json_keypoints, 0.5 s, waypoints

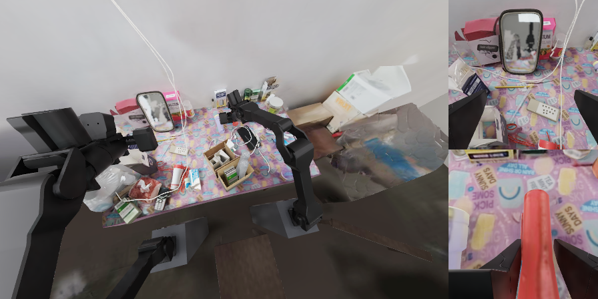R 567 -123 33, 57 1 -82, 0 -100 -1, 26. L 353 274 297, 79 -1 -61, -2 -100 -1, 86. Camera 87 28 631, 43 -8 -90, -20 -98 -1
{"right": {"points": [498.8, -124.7, 131.3, 567.1, -100.3, 33.0, 567.1, -146.3, 32.3]}, "left": {"points": [257.6, 274.9, 370.3, 351.9, 221.0, 296.8, 353.9, 326.6, 297.9]}}

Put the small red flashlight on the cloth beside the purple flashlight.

{"right": {"points": [498.9, -125.6, 120.3, 567.3, -113.8, 21.9, 567.3, -133.8, 21.5]}, "left": {"points": [257.5, 274.8, 370.0, 351.7, 220.9, 296.4, 353.8, 326.5, 297.6]}}
